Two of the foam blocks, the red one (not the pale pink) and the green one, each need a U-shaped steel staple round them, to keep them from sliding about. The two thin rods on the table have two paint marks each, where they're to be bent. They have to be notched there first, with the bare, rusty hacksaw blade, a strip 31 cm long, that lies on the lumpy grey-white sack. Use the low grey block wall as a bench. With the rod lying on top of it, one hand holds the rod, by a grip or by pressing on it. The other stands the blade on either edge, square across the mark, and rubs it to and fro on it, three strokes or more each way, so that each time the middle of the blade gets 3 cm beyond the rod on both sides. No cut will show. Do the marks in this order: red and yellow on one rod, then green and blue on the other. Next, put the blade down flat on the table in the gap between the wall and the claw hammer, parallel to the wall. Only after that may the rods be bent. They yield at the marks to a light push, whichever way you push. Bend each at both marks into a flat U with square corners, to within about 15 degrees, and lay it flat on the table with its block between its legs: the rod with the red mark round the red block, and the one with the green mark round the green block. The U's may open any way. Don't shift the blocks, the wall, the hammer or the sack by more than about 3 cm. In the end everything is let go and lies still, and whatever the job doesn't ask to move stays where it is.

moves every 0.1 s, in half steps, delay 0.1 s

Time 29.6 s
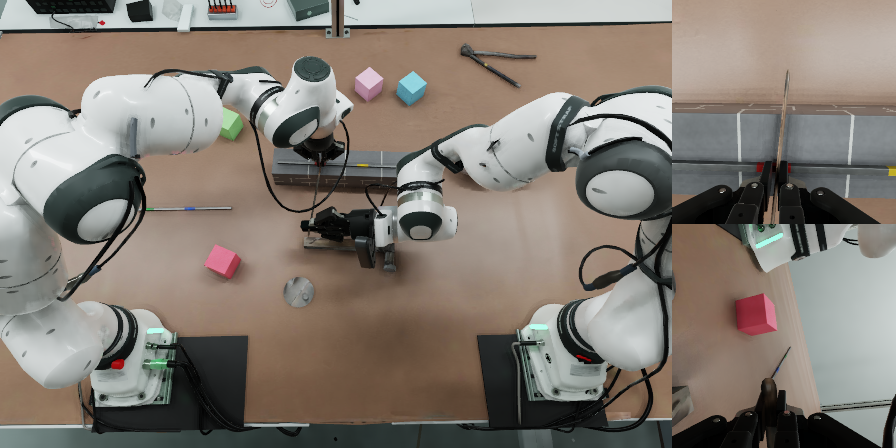C570 R476732335402520505482404520013e597616319 L487738382501600501600499495010e411612310

R522458506506508500490 L492498498498500502540
R520468504504506500490e522472478 L492488498498500504540
R520474502504506500490 L492478498498500504534
R522478502502506500490 L498476500498500502521
R526478504502506500490 L504474502500500502509
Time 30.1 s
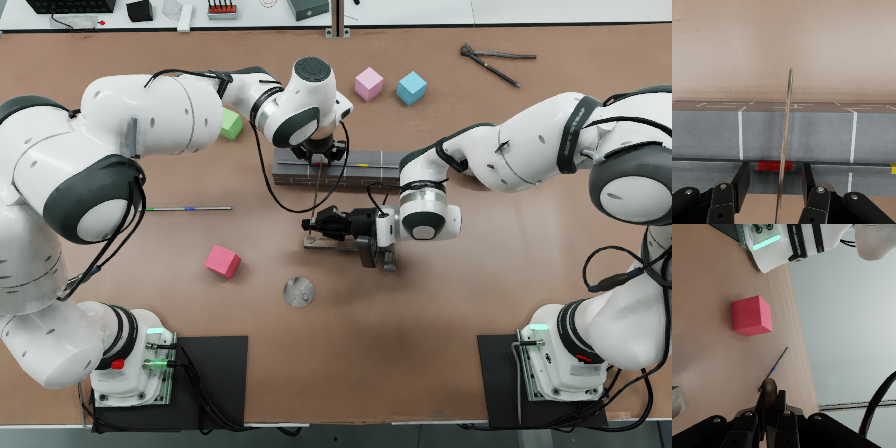C570 R477729334402520506481404519013e599613317 L487738382501600500600500495052e411612310

R534478506504506500490 L516478502
R540480508504506502490 L526482502
R554480509504504502490 L542484502
R564478511 L558486507
R576476511 L576492509
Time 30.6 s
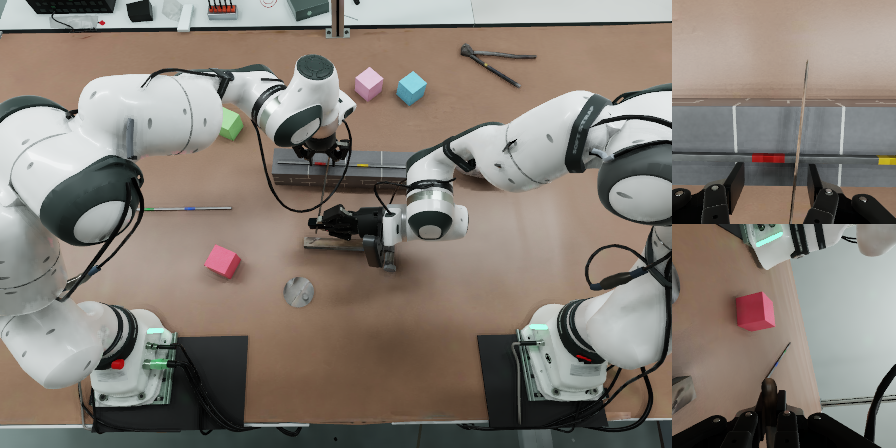C570 R482729336403522507480404520013e601611316 L489736381501600500600499493057e411612310

R586474511 L588500511
R592474509 L596506513
R594474509 L598508517
R588474507 L594516519
R582476505 L586520521
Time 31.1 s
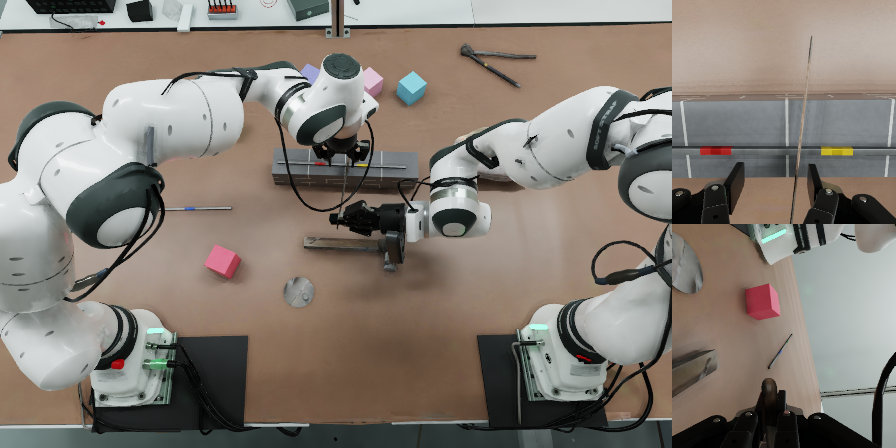C570 R495730339403522509480404520013e607607315 L503734379501600499600499492057e417617311

R568478501 L572522521
R558482499 L562522521502496504500
R542482496 L546516521502496504500
R532482496 L536510520502496504500
R520478496 L524504518502494504500
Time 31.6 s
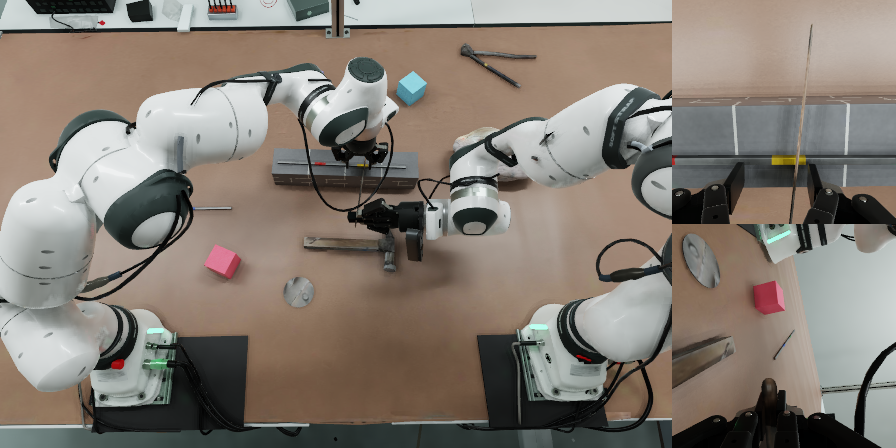C570 R505731340403522509480404520013e611605314 L513738380502600499600498492057e423625313

R514476496502498506490 L516500516504494504500
R512476496502498506490 L512498514504494504500
R510476496502498506490 L510498512504494504500
R512476496 L510500512504496504500
R512476496 L508500512504496504500
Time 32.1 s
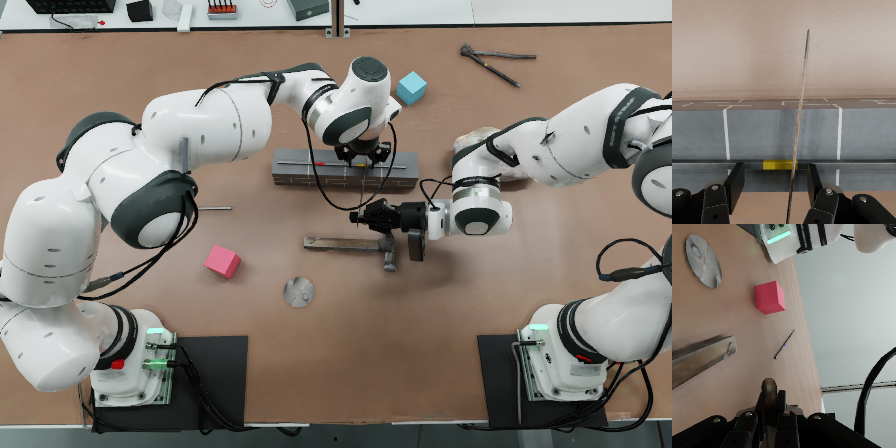C570 R506731340403522509480404520013e611605314 L515738380502600499600498492057e424627314

R512480498 L508500512504496504500
R508484498 L504502512
R504490498 L502502512
R500494498 L498502510
L498500506
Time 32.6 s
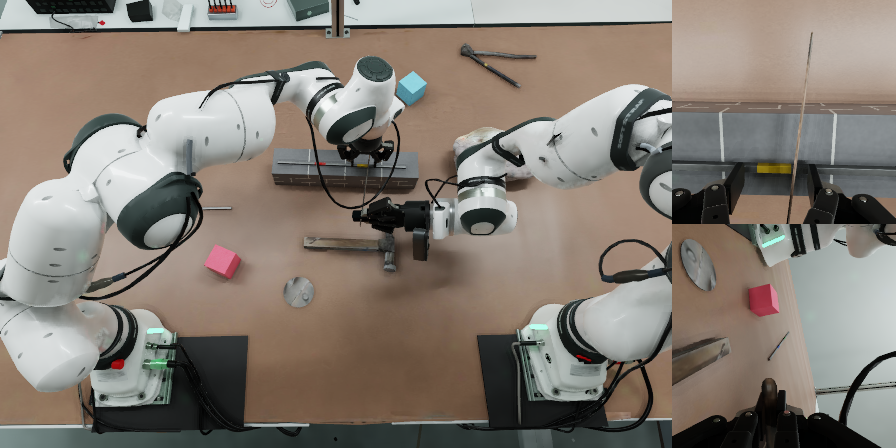C570 R508728340402520508482403519013e612604312 L516738381501600500600499495057e425629314

R498502500 L496498502
R496504500 L496498500
R496504500 L496498500
R496504500 L496498498
R496504500 L498498498
R496504500 L498498498
R496504500 L498498498
R496504500 L498498498
R496504500 L498498498
R496504500 L498498498
R496504500 L498498498
R496504500 L498498498
R496504500 L498498498
R496504500 L498498498
R496502502 L498498498
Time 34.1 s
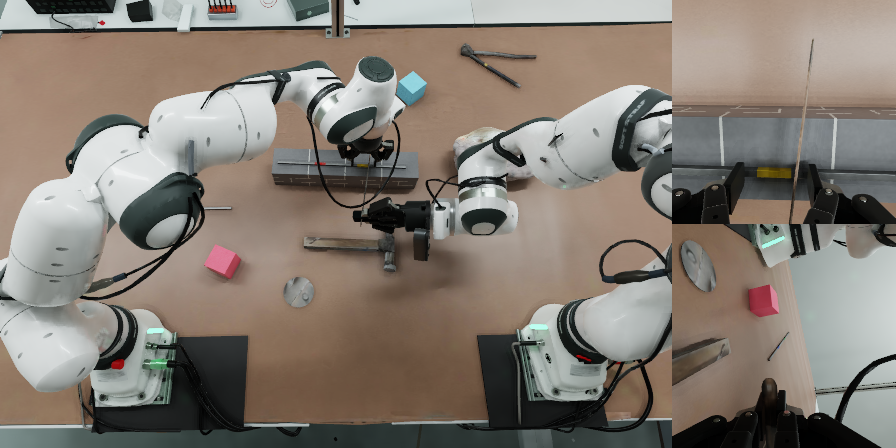C570 R508728340402520508482403519013e612603312 L516739382500600500600500494057e426629315

R496500502 L498498498
R496500502 L496498498
L496498498
L496498498
hold
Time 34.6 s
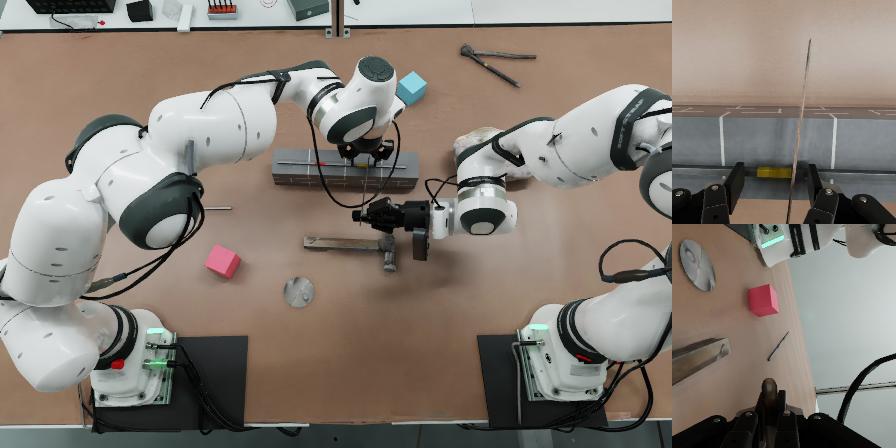C570 R508728340402519508482403519013e612604312 L516738382500600500600500494057e426629315

hold
hold
hold
hold
hold
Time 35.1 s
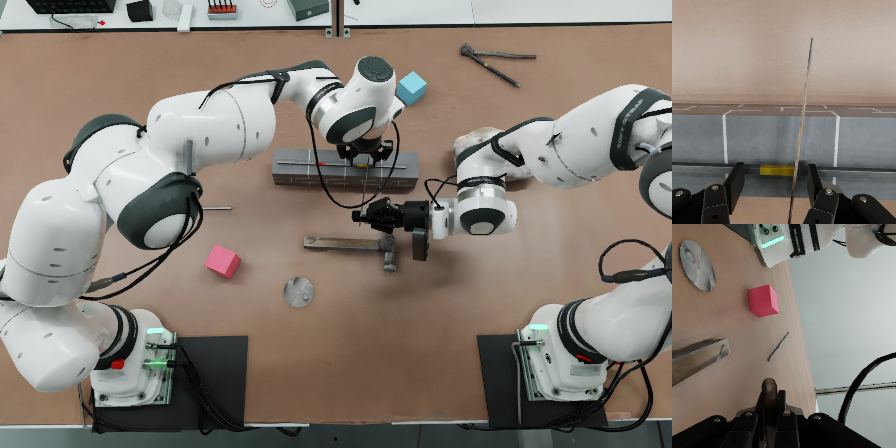C570 R507728340402519508482403519013e612604312 L515738382500600500600500494057e425628314

hold
R502500498 L502500502500500500460
R500500496 L502500502500500500460
R500506496 L502506500500500500460
R502512494 L500512500500500500469
R502522496 L498518498500500500484
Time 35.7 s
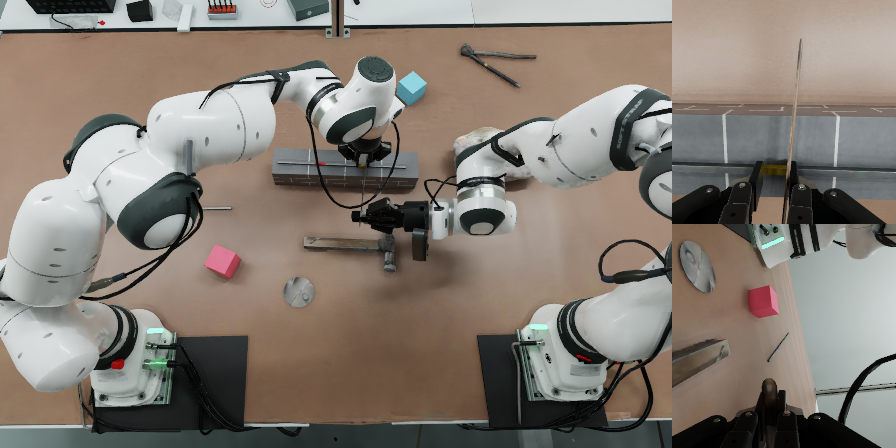C570 R507728339402519508482403519013e612604313 L515738381500600500600500494020e425628314

R504532498 L496526500500500500493
R504538500 L494532498
R504540504 L494536498
R504532508 L494540498
R502526510 L492542496
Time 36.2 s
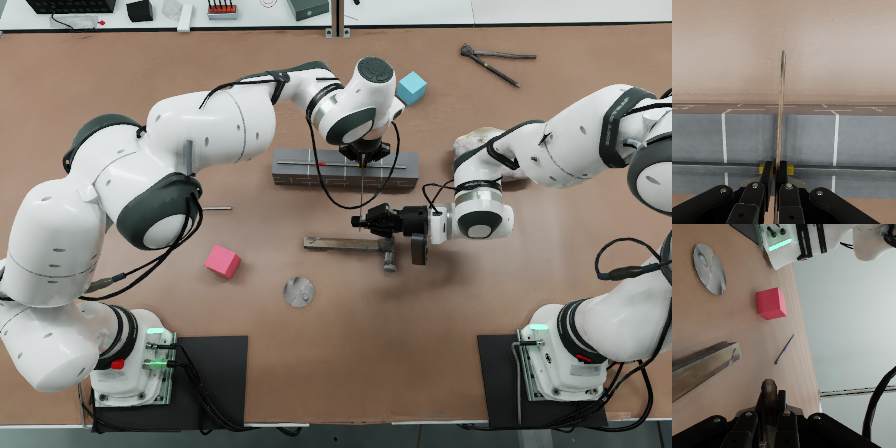C570 R507733338402520507481404519013e611606316 L515738381500600501600500494009e425628314

R504524534 L492542496
R507528556 L492542496
R513532600 L492542496
R514536634 L492542496
R514534634 L492542498
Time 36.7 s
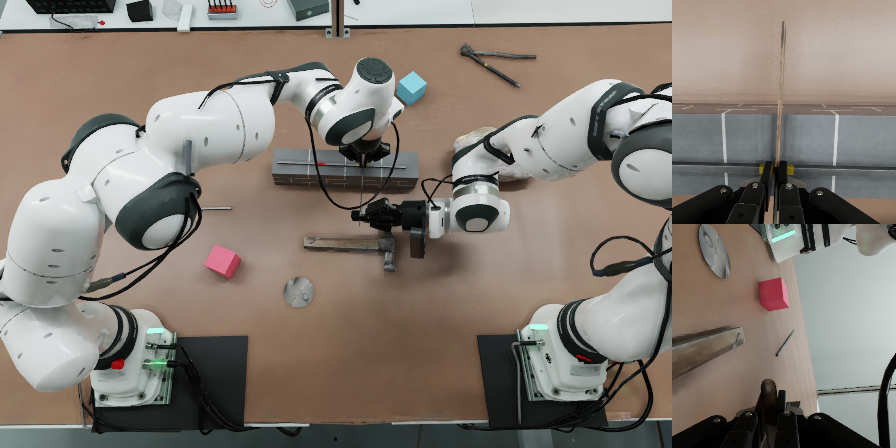C570 R508736345402519507482403516013e610610321 L515738381500600501600500494009e425628314

R513530622494502498490 L492542496
R509516560494502498490 L492542496
R506504506494502496490 L492542496
R503494440492502496490 L492542496
R501486394492502494490 L492542498
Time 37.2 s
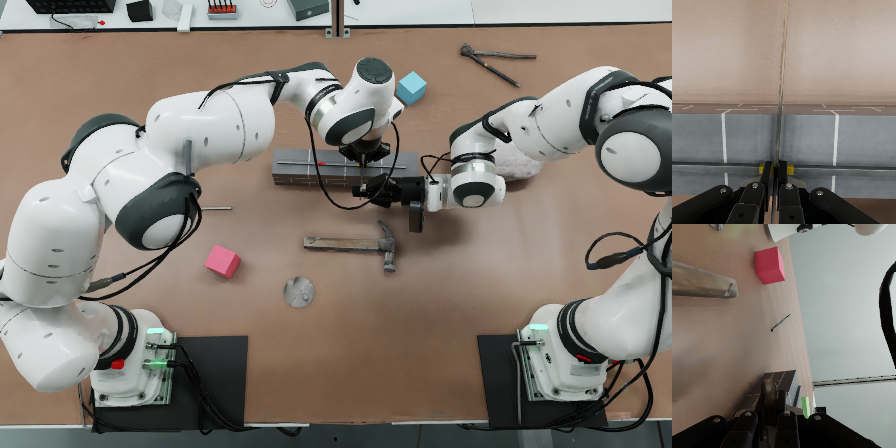C570 R508737360402517507484403515013e611615326 L515738381500600501600500494009e425628314

R502482358494502494490 L492542498
R506482334496502494490 L492542498
R512484356498502494490 L492542498
R519484386498502494490 L492542498
R525498454498504496490 L492542498
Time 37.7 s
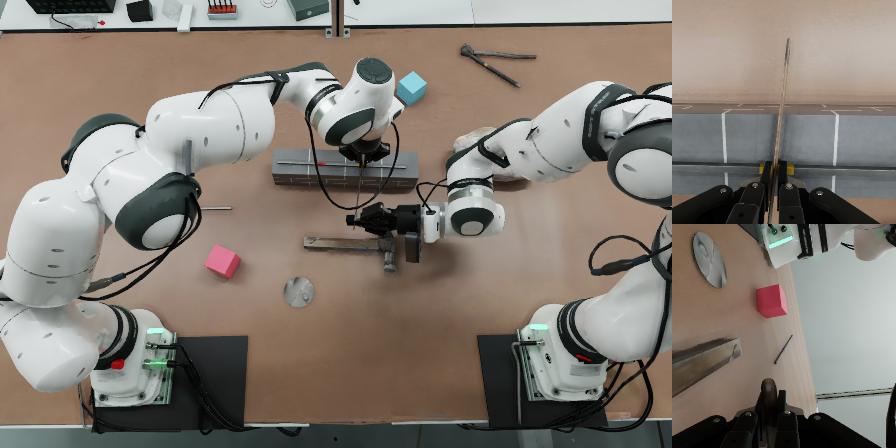C570 R504735338402518506483403517013e609611321 L515738381500600501600500494009e425628314

R528510508498506496490 L492542498
R529520570498508498490 L492542498
R531526614498508498490 L492542496
R530530648496506498490 L492542496
R524530662496506498490 L492542496
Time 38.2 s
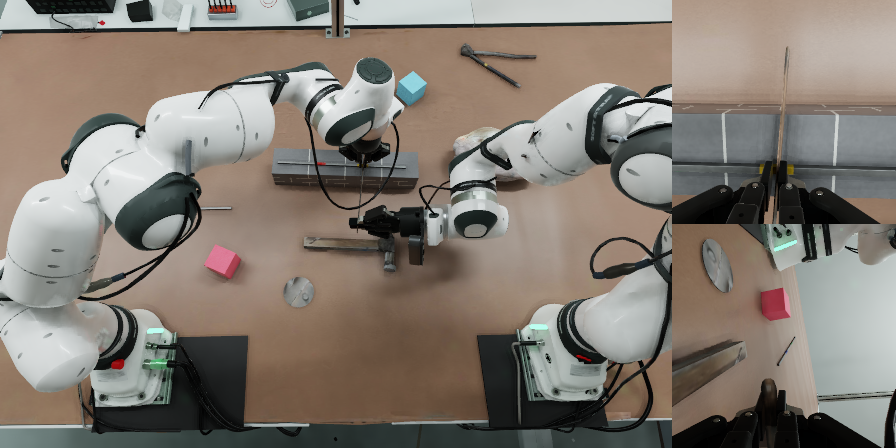C570 R506736341402519506482403516013e609610320 L515738381501600501600500494009e425628314

R518530638494506498490 L492542496
R513528608494504498490 L492542496
R507514544494502498490 L492542496
R506502496492502496490 L492542496
R503492436492502496490 L492542496
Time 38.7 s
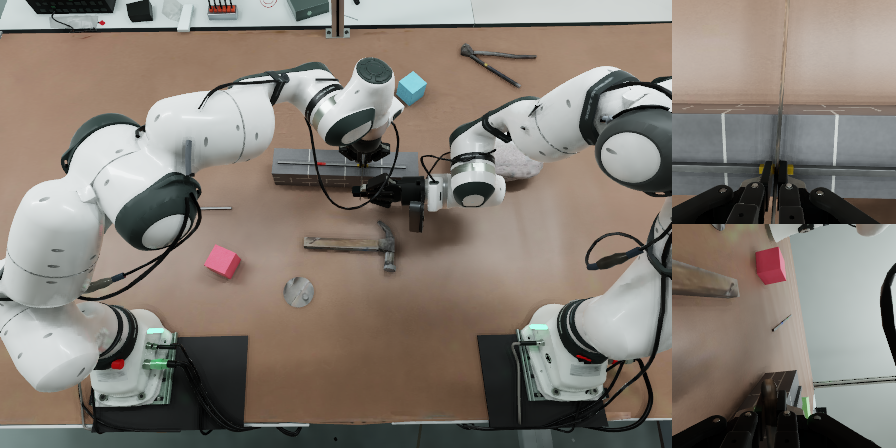C570 R508737361402518507483403515013e611615326 L515738381501600501600499494009e425628314

R501484392492502496490 L492542496
R502482358492504496490 L492542496
R506480336496502494490 L492542498
R514482356498502494490 L492542498
R519484388498502494490 L492542498
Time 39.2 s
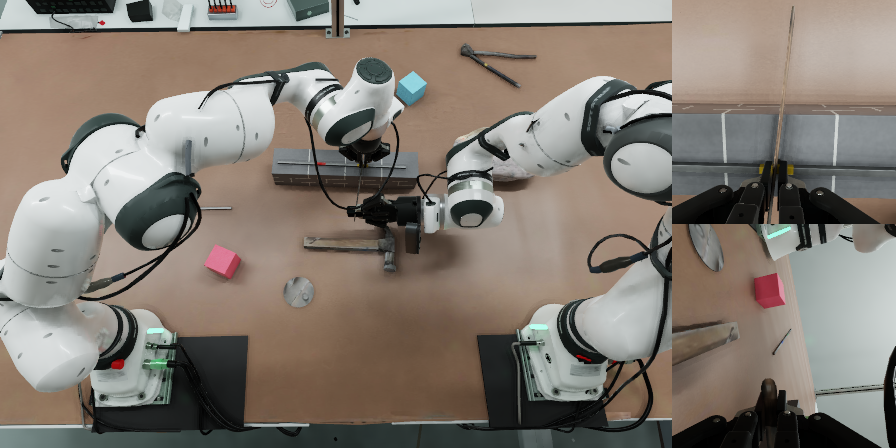C570 R504735343402518506484403517013e609612323 L515738381501600501600499494009e425628314

R525498454498504496490e508478476 L492542496
R528510508498506496490 L492542498
R529520572498508498490 L492542498
R531528616498508498490 L492542496
R530530648498508498490 L492542496
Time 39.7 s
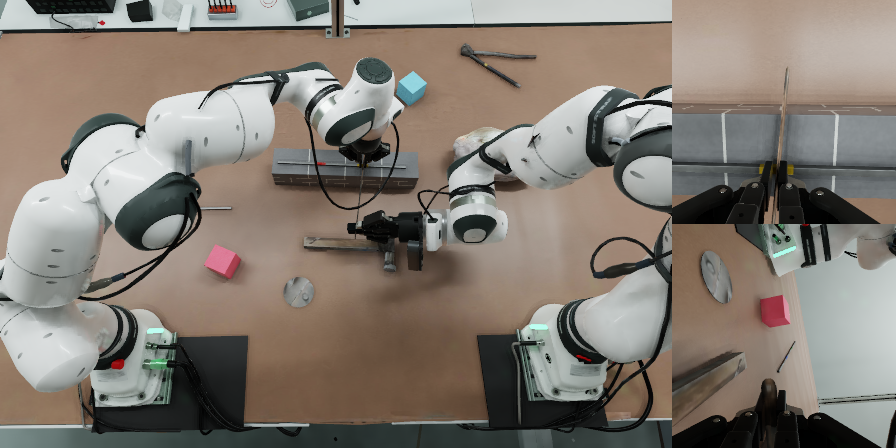C570 R505735336402519505482403516013e609610319 L515738381501600501600499494009e425628314

R526532664496506498490 L492542496
R518530638494506498490 L492542496
R513528608494504498490 L492542496
R509524562492502498490 L492542496
R508522530492502496490 L492542496
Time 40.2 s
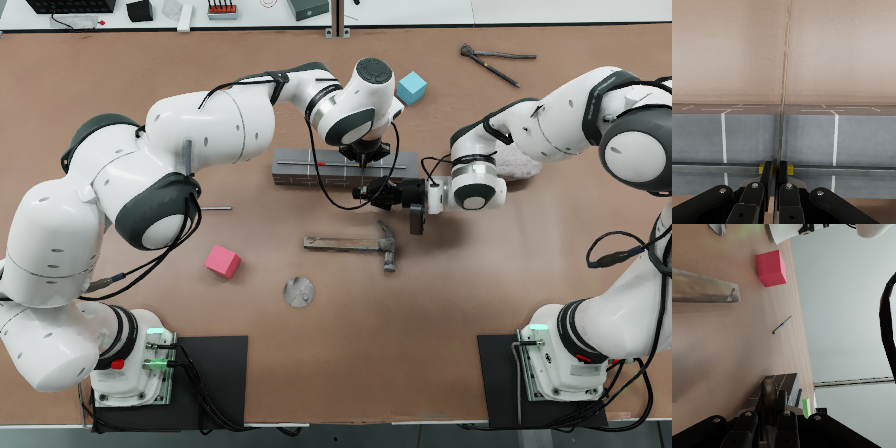C570 R508737360402518508483403515013e612615327 L515738381501600501600499494009e425628314

R510520514492502496490 L492542496
R512520510492502494490 L492542496
R512520508492502494490 L492542496
R512520508492502494490 L492542496
R512520508492502494490 L492542496
R512520508492502496490 L492542496
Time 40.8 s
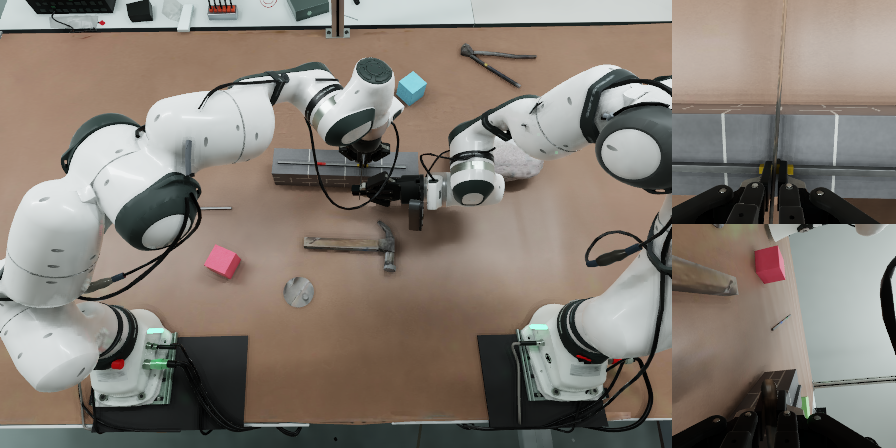C570 R508737362402517507484402515013e612615327 L515738381501600501600499494009e425628314

R510510490492504496490 L492542496
R510500472492504496490 L492542496
R507492428492504494490 L492542496
R503484384492504494490 L492542496
R502482344494502494490 L492542496
R504482324498500494490 L492542498
R512484348 L492542498
R517486380 L492542498
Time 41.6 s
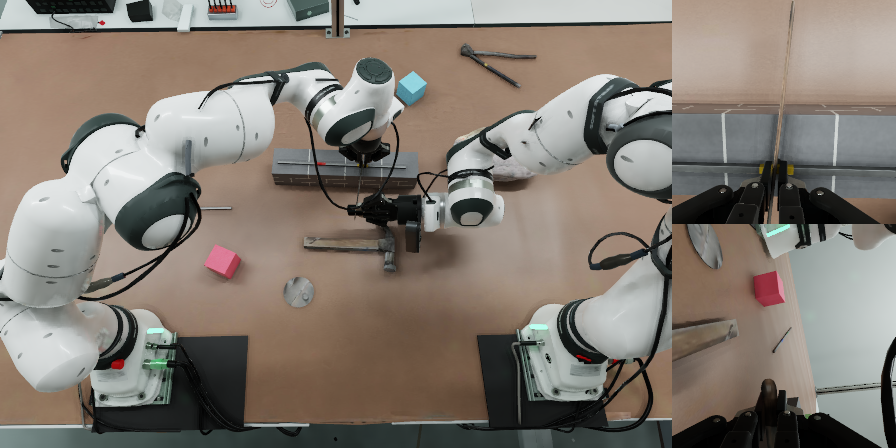C570 R505735344402518507483403518013e610612323 L515738381501600501600499494009e425628314

R523498448 L492542498
R526510500 L492542498
R527518564498506498490 L492542498
R529526608498506498490 L492542496
R530530648498508498490 L492542496
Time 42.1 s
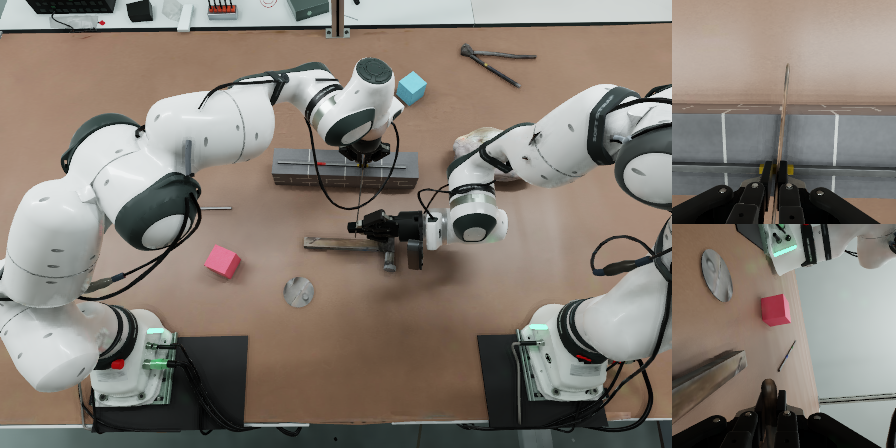C570 R505735336402519505482403517013e610610320 L515738381501600501600499494009e425628314

R526532666496508500490 L492542496
R518530640496506500490 L492542496
R513528610494504498490 L492542496
R507514546494504498490 L492542496
R504502496494502496490 L492542496
